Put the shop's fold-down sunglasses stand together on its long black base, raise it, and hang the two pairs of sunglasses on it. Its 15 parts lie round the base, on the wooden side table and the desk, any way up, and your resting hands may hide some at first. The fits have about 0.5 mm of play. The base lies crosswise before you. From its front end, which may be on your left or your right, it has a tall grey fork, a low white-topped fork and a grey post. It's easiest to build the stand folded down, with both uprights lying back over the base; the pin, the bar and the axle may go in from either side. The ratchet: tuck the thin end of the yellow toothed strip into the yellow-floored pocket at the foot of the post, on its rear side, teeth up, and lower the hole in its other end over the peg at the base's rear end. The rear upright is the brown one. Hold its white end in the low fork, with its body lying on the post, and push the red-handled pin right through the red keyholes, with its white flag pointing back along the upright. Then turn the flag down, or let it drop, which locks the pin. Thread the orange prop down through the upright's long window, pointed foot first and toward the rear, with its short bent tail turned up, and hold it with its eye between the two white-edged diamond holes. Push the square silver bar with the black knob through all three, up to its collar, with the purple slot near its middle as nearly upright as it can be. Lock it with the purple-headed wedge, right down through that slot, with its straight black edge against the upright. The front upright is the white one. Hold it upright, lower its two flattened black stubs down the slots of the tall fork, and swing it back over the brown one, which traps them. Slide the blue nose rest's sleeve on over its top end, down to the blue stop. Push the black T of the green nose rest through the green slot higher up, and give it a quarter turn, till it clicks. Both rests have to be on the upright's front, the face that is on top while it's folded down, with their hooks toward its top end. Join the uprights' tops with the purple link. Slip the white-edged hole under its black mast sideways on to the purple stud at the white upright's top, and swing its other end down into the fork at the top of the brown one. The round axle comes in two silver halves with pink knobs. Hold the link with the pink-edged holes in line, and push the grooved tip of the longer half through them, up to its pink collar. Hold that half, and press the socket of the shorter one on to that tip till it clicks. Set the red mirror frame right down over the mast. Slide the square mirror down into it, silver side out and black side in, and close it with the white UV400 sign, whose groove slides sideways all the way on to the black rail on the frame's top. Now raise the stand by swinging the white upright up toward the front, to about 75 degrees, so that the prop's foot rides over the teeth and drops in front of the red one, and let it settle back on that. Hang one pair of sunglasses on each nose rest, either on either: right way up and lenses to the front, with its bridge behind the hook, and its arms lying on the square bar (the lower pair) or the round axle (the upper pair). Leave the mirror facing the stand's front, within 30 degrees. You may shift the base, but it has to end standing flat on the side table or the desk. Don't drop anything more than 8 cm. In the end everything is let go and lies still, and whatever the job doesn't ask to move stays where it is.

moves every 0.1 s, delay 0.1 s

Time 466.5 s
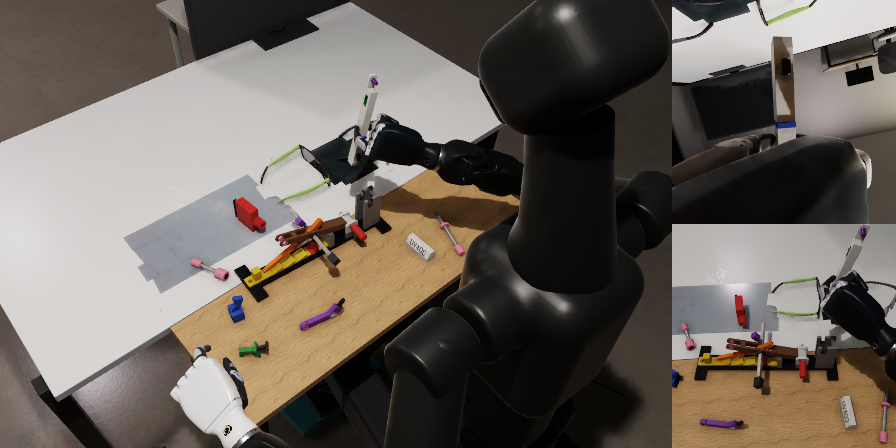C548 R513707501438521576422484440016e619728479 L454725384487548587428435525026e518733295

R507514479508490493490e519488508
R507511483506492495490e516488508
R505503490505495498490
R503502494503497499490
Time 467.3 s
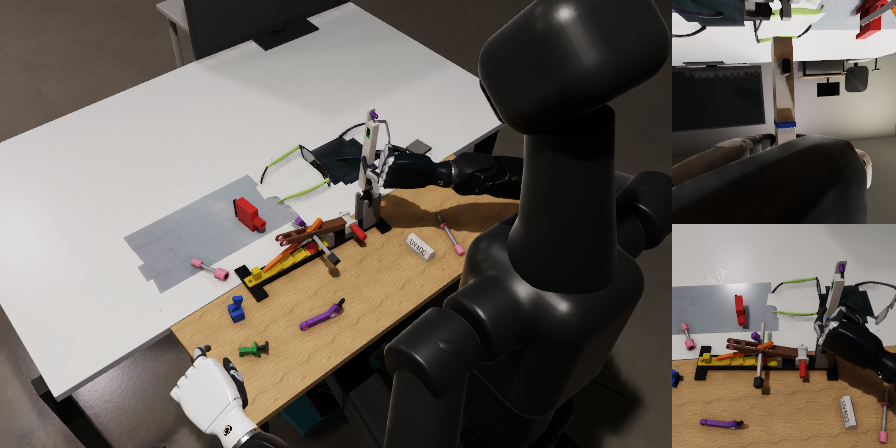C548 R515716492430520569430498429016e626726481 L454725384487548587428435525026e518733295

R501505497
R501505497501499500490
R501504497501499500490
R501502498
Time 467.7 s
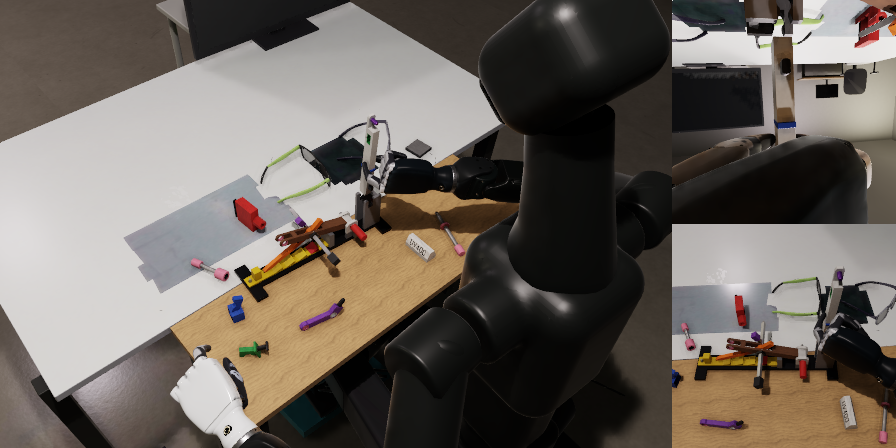C548 R516718491430520568431500428016e627726480 L454725384487548587428435525026e518733295

hold
R500498500
R500497499
R500497499
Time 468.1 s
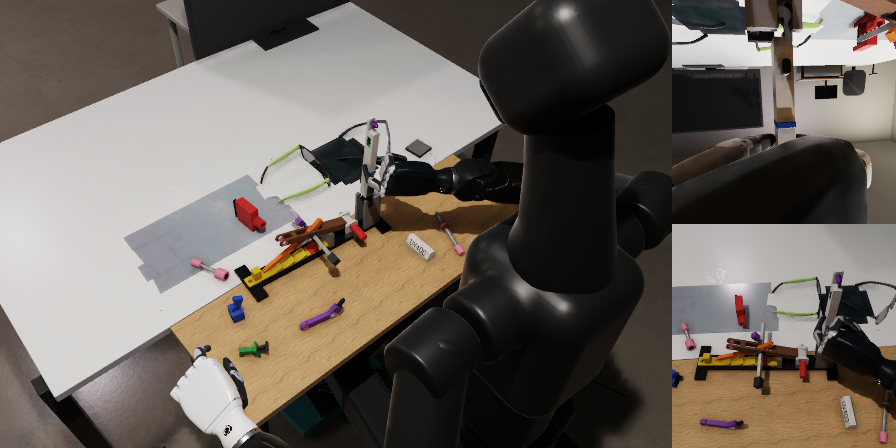C548 R516719492429520568431500428016e627727480 L454725384487548587428435525026e518733295

R500498500
hold
hold
hold
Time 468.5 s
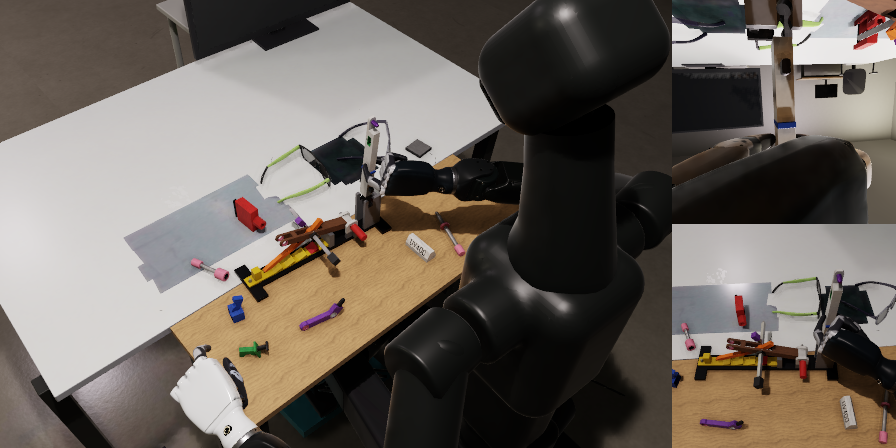C548 R516718491429519568431500428016e627727480 L454725384487548587428435525026e518733295

R500501501
R499503501500501500490
R499505500
R499505499
R500505499
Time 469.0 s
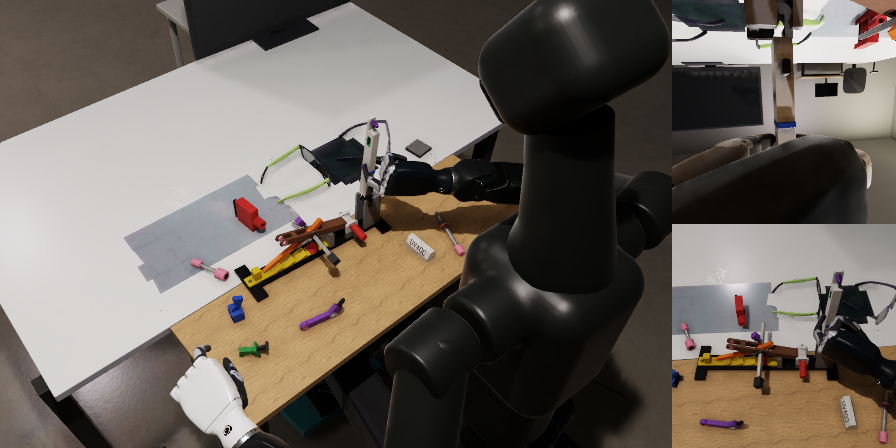C548 R515719492430519568430500428016e627727479 L454725384487548587428435525026e518733295

R500505500
R501504499
R502502498
R502502497
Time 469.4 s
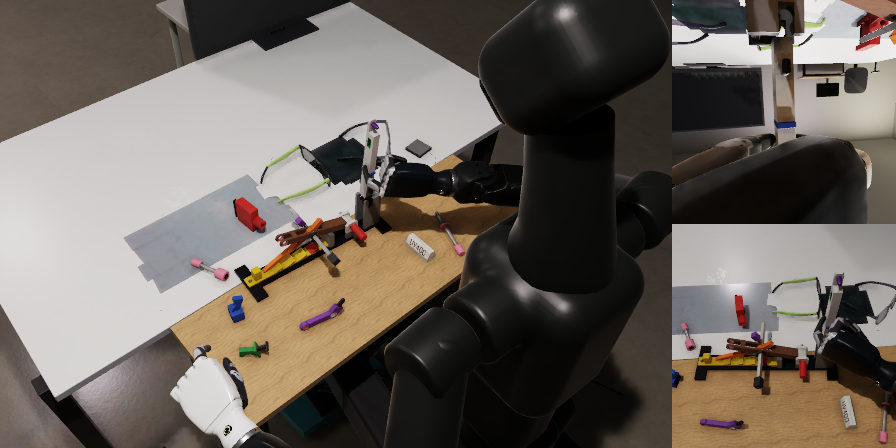C548 R516720492430519569430500429016e627728479 L454725384487548587428435525026e518733295

R502503497
R500503498499500499490
R499503502498500498490
R498503502497500498490
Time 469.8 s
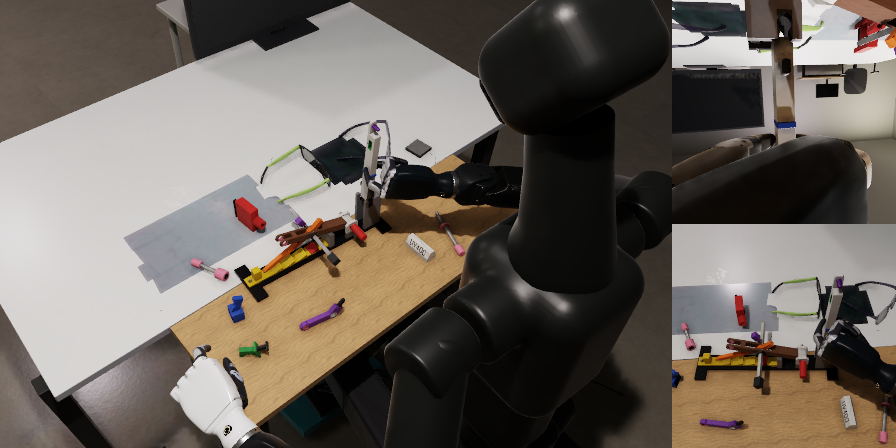C548 R516721491430520568430499428016e627728479 L454725384487548587428435525026e518733295

R498503502497500498490
R498503502497500498490
R498503502497500498490
R498504502498500498490
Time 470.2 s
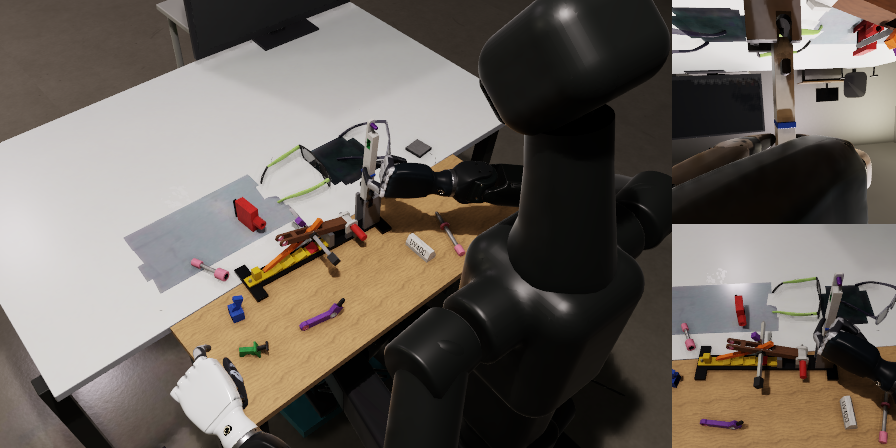C548 R516721492430523568430498429016e627727479 L454725384487548587428435525026e518733295

R498505502498500498490
R498505502498500498490
R497505501498499498490
R498503500
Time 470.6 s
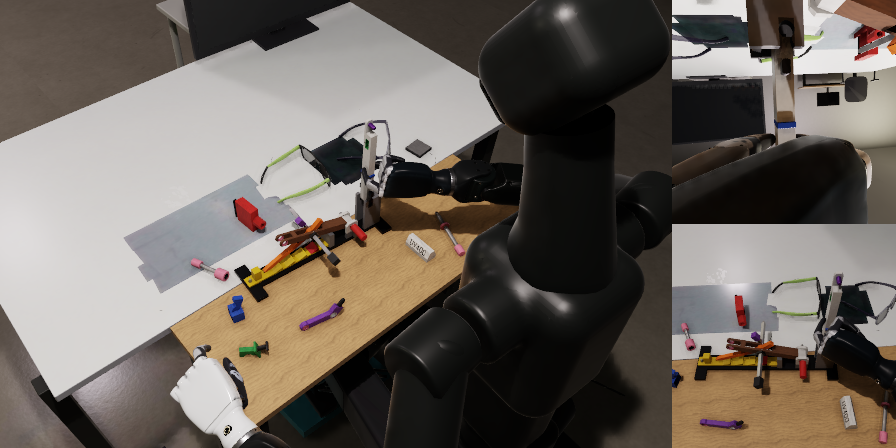C548 R515723493431526567430498429016e627727479 L454725384487548587428435525026e518733295

R498501500
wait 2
R500504500500501499490
R500507500
R500509499
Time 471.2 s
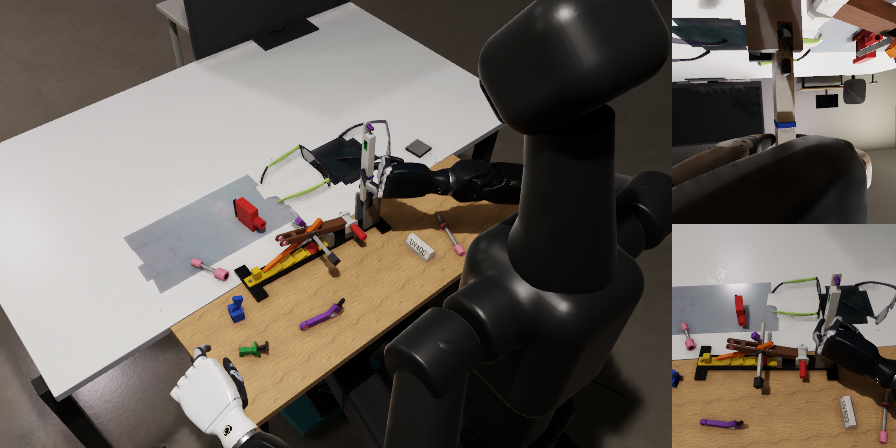C548 R515724493431527567430498428016e626727479 L454725384487548587428435525026e518733295

R500510498
R500509499
R500509499
R500509499
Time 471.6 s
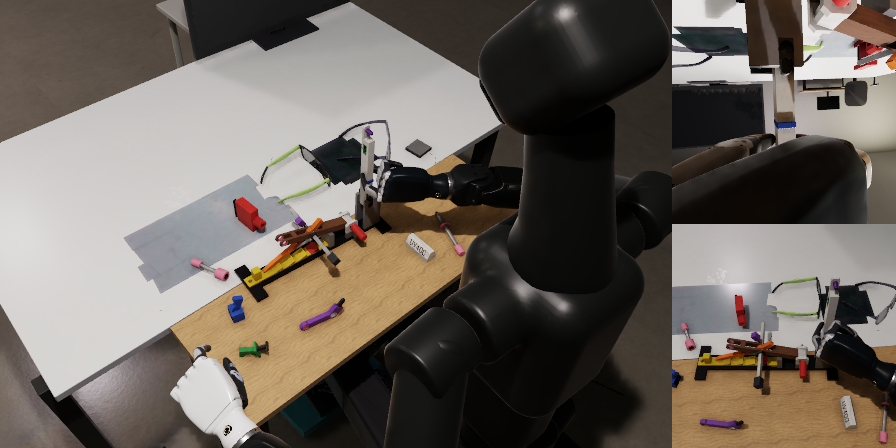C548 R515727493431527567430499429016e626729478 L454725384487548587428435525026e518733295

R500509499
R500509499
R500509499
R500507499
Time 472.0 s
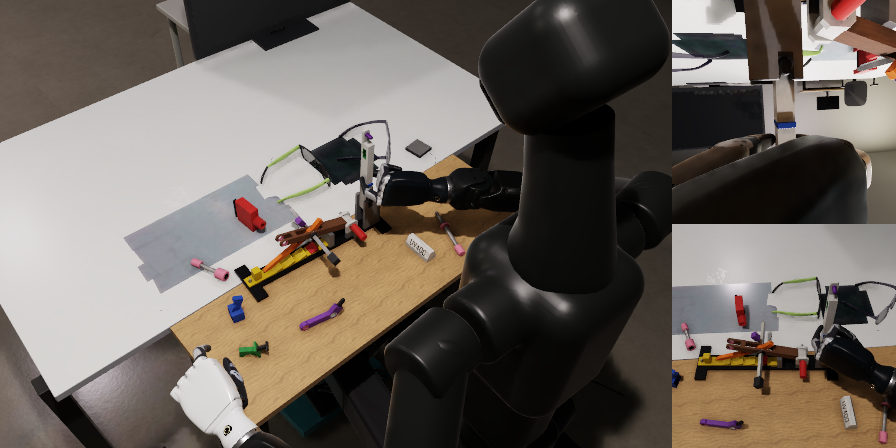C548 R515729493431527567430498429016e626729478 L454725384487548587428435525026e518733295

R500504500
R500504500
R500504500
R500504500
R500503500
R500503500
R500502500
hold
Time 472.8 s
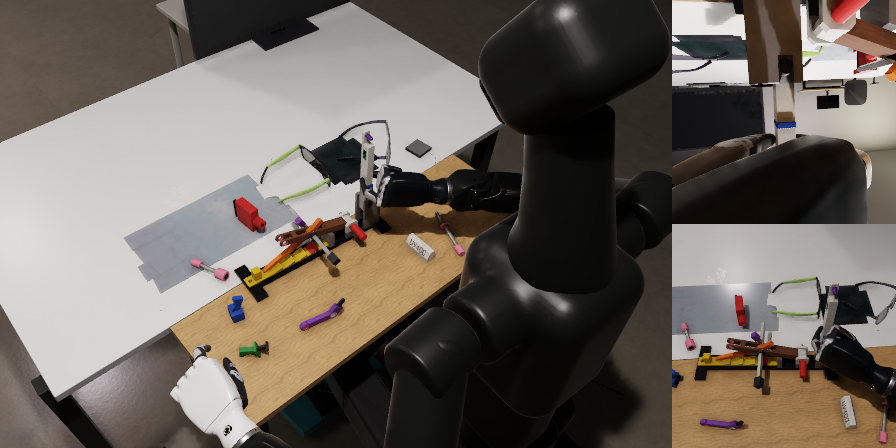C548 R515729493431526567430498429016e625729478 L454725384487548587428435525026e518733295

hold
hold
R500502499
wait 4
R497501498505501493490
R494500496510502486490
R491500493512500483490
R490500493512499483490
R491501493512499483490e479466525
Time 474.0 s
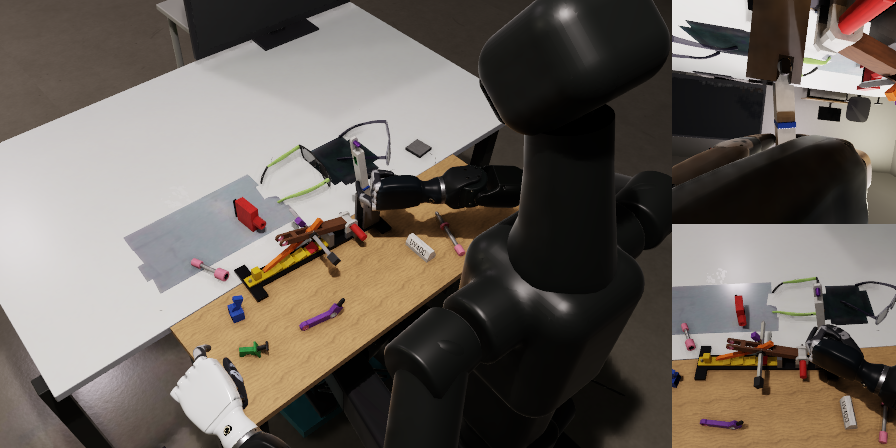C548 R511730491438529573430522432016e620723482 L454725384487548587428435525026e518733295

R492502495512499483490e477462525
R492503495513498482490
R492503495513499482490
R492504495514499482490e459437522
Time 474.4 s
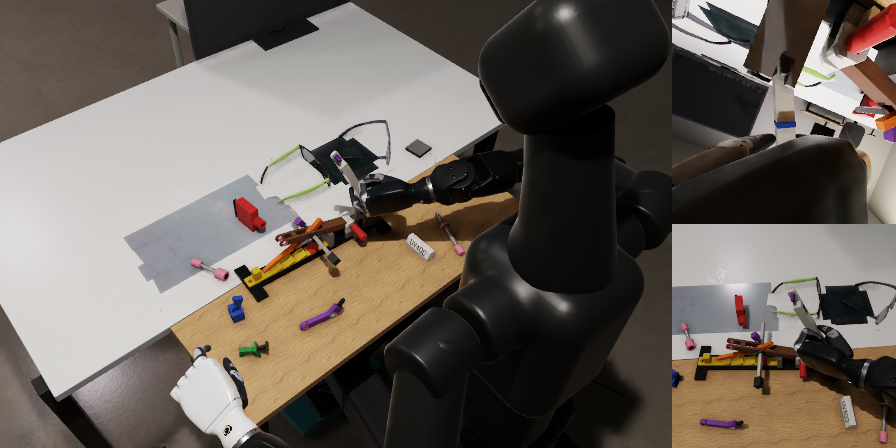C548 R508732488446531578437546438016e610709490 L454725384487548587428435525026e518733295

R491505496514498481490
R492505496514498481490
R492506496514498482490e451444499
R493507496513498482490
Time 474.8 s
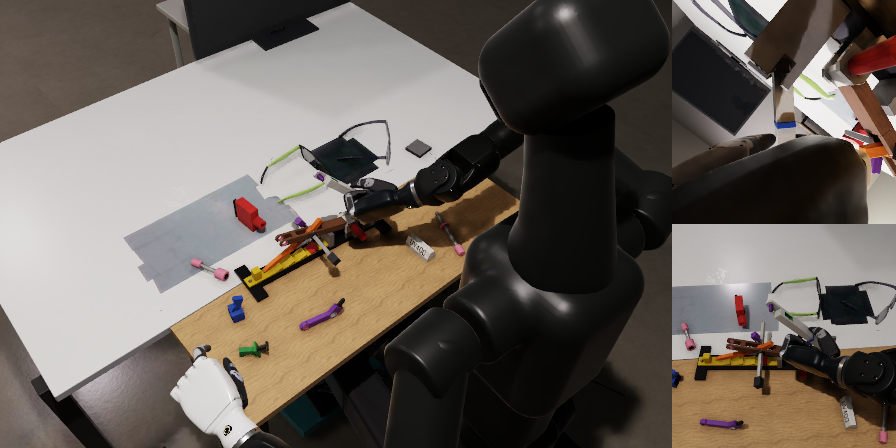C548 R504735486453529583454573449016e591687493 L454725384487548587428435525026e518733295

R493507496513499482490
R494507497512499483490e453459481
R495506498511499485490e459464479
R496505498508499489490
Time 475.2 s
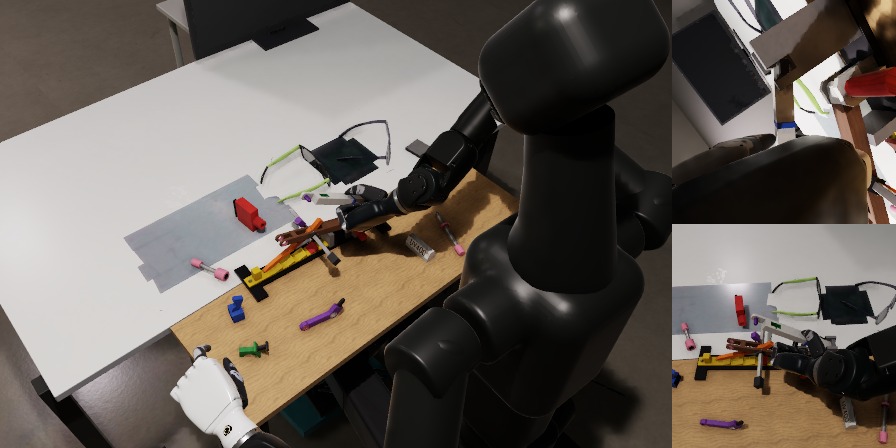C548 R503739484458526587470586459016e576674488 L454725384487548587428435525026e518733295

R497505498507499490490
R497505498507500490490e470479478
R498506498508500488490e468478474
R498503499506499492490
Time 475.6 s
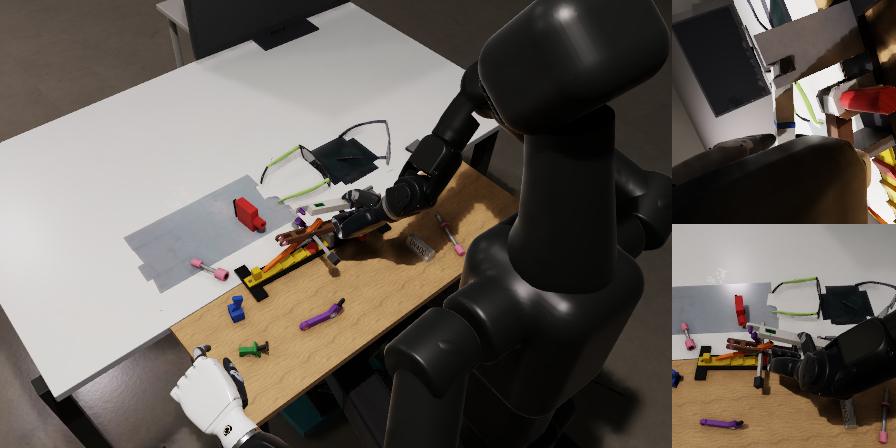C548 R502742484462522590485594470016e566667481 L454725384487548587428435525026e518733295

R499501499502499497490
Re497494496
Re498494497
hold
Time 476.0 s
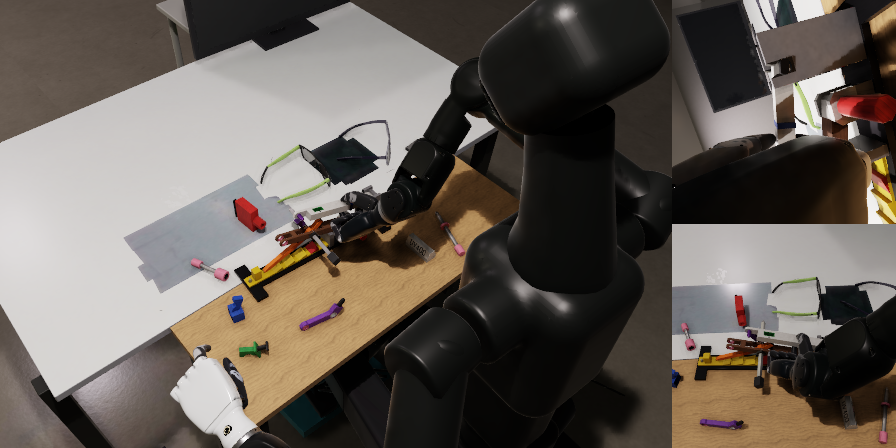C548 R502742484461522590486595471016e562665478 L454725384487548587428435525026e518733295

hold
hold
R500500499499500500519
R500499499499500500519
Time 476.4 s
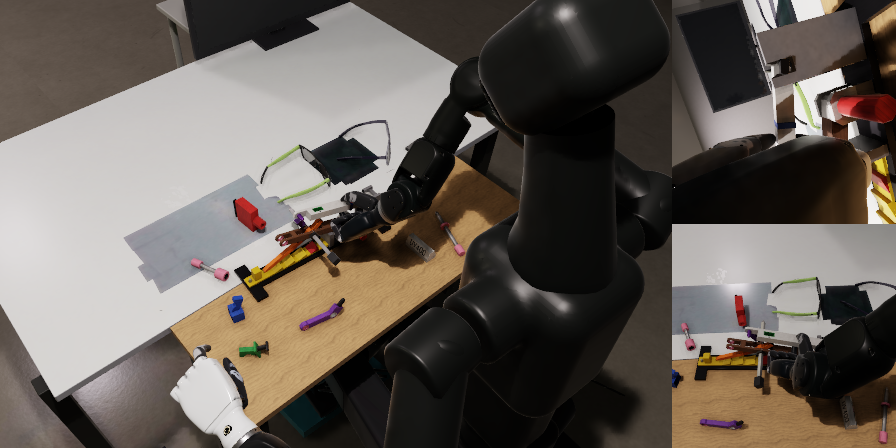C548 R502742484462523589487595470019e562664477 L454725384487548587428435525026e518733295

R501499499500500500512
hold
hold
hold
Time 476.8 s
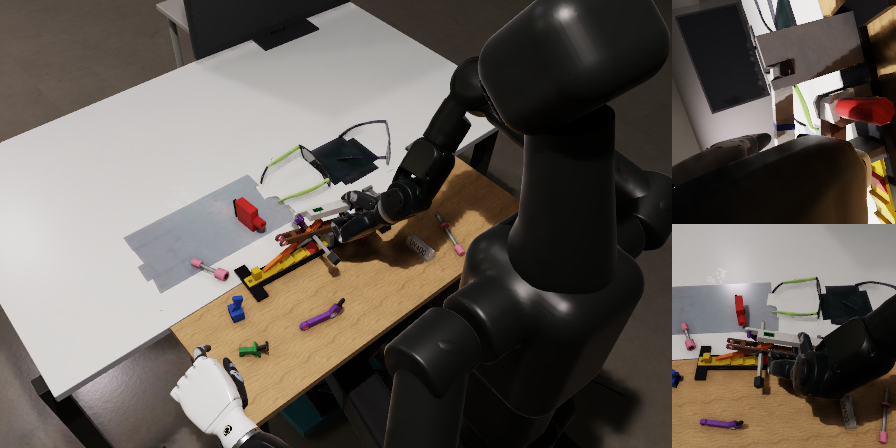C548 R502742484462523590487595470024e562664477 L454725384487548587428435525026e518733295

hold
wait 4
R504499489
R508498477499500501500
R507496477493505502505
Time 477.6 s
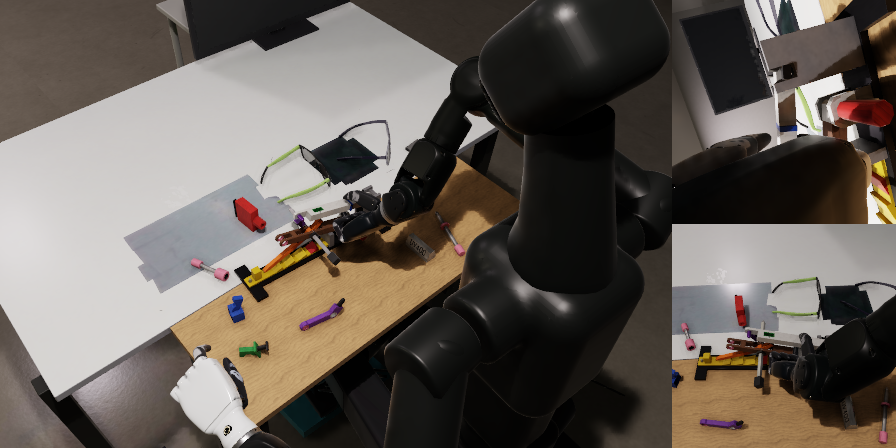C548 R505742480464524590485594470024e561662476 L454725384487548587428435525026e518733295

R504494483489509503505e493483490
R502493490487511503506e496478491
R502494492487509502505
R505498490485509501500
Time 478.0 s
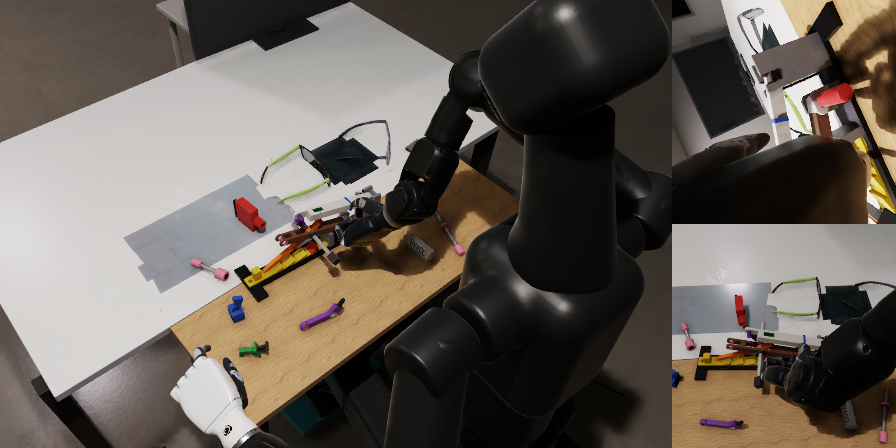C548 R507740475477540589477586455027e561658475 L454725384487548587428435525026e518733295

R510502490483510500500e508490504
R511505489482509500505e509491505
R511503490484507500505
R513504490483508500506
